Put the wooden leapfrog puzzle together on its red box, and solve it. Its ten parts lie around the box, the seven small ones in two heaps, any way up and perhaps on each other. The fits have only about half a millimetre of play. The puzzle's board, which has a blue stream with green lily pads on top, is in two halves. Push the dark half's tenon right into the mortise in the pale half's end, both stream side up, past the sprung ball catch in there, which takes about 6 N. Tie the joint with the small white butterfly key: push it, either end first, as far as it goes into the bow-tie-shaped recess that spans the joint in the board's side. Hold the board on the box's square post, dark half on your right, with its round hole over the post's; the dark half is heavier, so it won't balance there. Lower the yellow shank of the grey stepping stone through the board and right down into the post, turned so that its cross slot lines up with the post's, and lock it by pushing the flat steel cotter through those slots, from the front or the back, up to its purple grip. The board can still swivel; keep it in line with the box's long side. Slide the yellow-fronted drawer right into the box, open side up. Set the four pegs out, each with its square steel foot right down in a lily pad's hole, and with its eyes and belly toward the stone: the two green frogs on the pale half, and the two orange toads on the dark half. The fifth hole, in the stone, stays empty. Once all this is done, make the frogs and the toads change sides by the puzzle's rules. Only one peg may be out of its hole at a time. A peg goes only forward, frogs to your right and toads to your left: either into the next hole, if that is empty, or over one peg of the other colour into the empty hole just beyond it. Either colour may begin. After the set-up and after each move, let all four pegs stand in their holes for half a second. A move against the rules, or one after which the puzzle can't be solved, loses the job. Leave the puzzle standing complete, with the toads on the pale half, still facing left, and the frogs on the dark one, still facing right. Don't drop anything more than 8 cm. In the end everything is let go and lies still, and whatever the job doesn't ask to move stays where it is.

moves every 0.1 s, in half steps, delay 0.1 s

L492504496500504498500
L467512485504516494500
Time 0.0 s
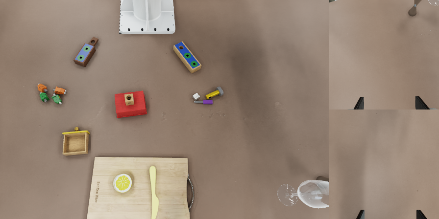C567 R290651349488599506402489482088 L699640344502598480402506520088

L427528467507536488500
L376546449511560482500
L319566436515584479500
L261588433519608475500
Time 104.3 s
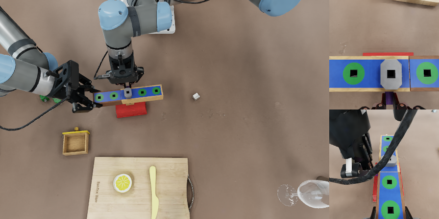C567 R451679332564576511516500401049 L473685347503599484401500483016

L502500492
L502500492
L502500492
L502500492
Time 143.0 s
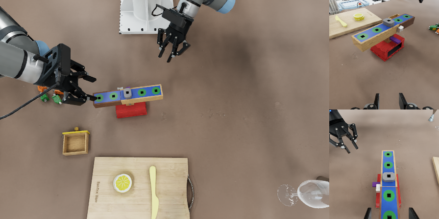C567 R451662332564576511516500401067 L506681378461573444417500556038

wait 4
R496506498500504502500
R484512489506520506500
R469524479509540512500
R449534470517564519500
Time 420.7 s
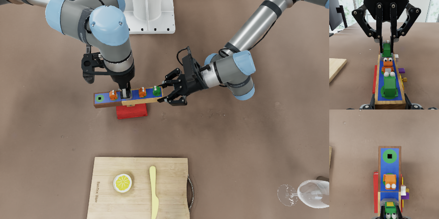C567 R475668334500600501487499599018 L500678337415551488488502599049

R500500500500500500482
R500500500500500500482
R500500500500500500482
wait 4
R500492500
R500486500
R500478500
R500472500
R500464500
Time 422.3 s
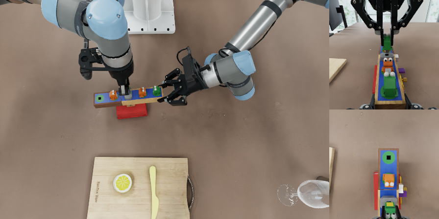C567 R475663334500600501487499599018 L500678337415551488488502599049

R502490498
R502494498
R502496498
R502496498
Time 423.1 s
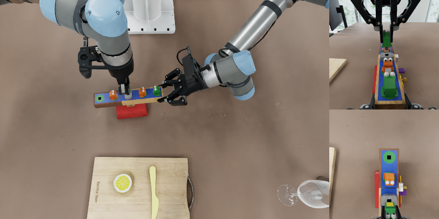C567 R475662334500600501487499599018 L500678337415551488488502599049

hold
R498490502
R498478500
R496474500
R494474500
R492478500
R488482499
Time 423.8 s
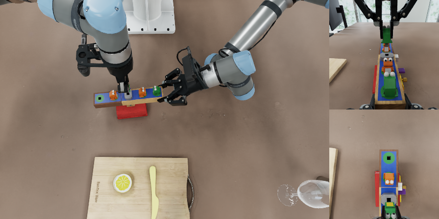C567 R475659334500600501487499599018 L500678337415551488488502599049

R480484499
R474488497
R468492497
R468494497
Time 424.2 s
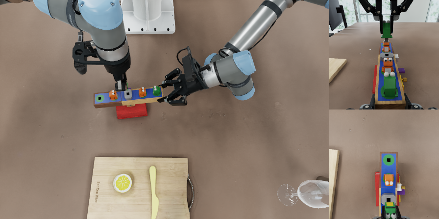C567 R473656334501600501487499599018 L500678337415551488488502599049

R472496497
R474496497
R476498499
R476498499
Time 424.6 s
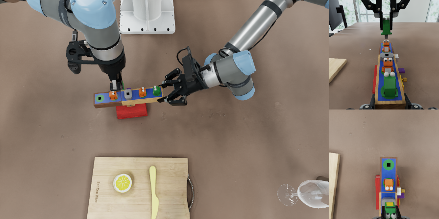C567 R470656333501600501487499599018 L500678337415551488488502599049

R476498499
R478498499
R480498497
R482498497
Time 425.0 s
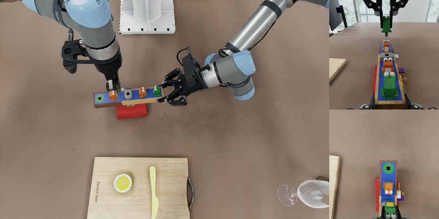C567 R468655333501600501487499599018 L500678337415551488488502599049

R482500499
R484500499
R484500499
R486500499
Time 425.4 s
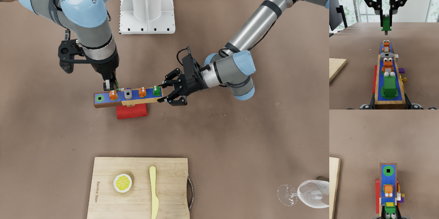C567 R466654333501600501487499599018 L500678337415551488488502599049

R488500499
R488500499
R488502499500502500490
R488502499
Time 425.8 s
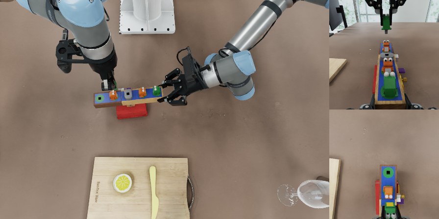C567 R465654333501600501487499599018 L500678337415551488488502599049

R488502499
R490500500
R490500500
R490500500
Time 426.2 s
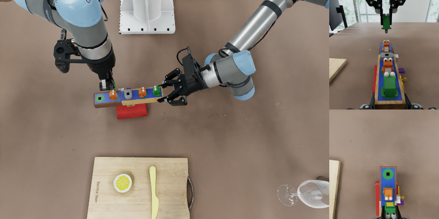C567 R464654333501600501488499599018 L500678337415551488488502599049

R488500499
R490502500
R492502500
R494502500
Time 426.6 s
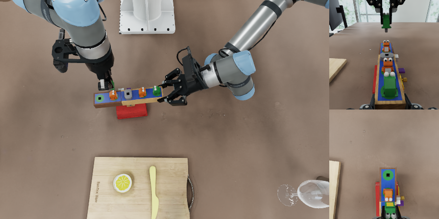C567 R463654333501600501488499599018 L500678337415551488488502599049

R496502500
R496502500
R496502500
hold
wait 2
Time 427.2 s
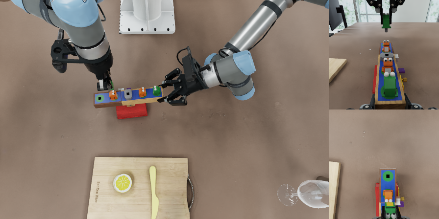C567 R462654333501600501488499599018 L500678337415551488488502599049

R476528495
R430578491498500498490
R406604488
R416592490
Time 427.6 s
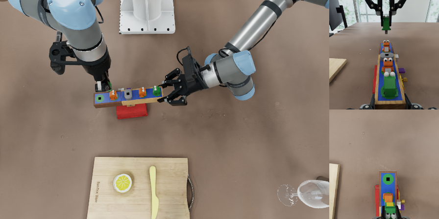C567 R459657332501600501488499599018 L500678337415551488488502599049

R438566493
R464538496
R482518497
R492508498
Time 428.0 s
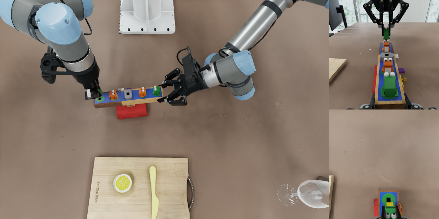C567 R451667331502600500488500599018 L500678337415551488488502599049

R498504498
hold
hold
R504498500
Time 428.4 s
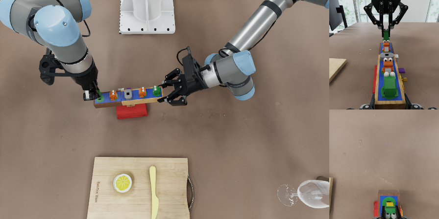C567 R450667331502600500488500599018 L500678337415551488488502599049

R504496500
R504496500
R504496500
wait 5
R500502500
R500504500
R500506500
R500508500
R498510502
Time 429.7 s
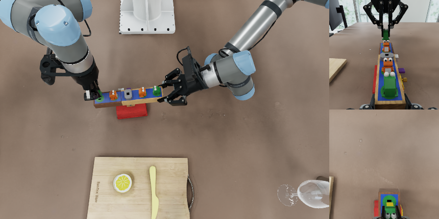C567 R451667331502600500488500599018 L500678337415551488488502599049

R498512502
R498510502
R498510502
R498508502
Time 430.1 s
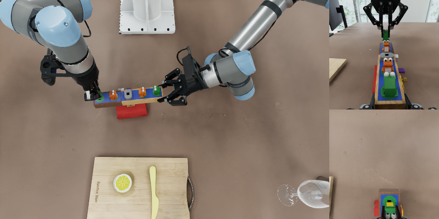C567 R451668331502600500488500599018 L500678337415551488488502599049

R498510502
R498510502
R498508502
R500508502
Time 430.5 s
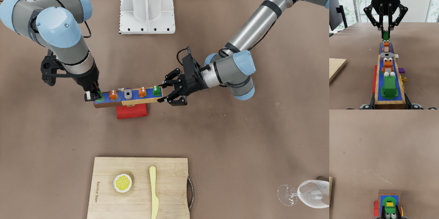C567 R450669331502600500488500599018 L500678337415551488488502599049

R500506500
R500506500
R500506500
R500508500
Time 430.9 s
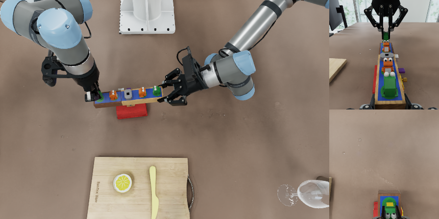C567 R450669331502600500488500599018 L500678337415551488488502599049

R500508500
R500508500
R500508500
R500508500
